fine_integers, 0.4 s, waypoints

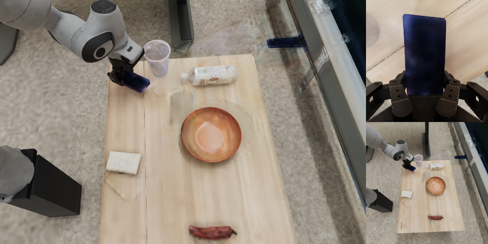R 383 341 52, -1 -1 -100, -56 -83 1, 54. Camera 558 -309 931, 3 45 -89, 100 -8 -1
38282,34087,5161,29940,-9167,-38,5449

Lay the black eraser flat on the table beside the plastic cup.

38010,35085,3026,29940,-9247,-72,1463
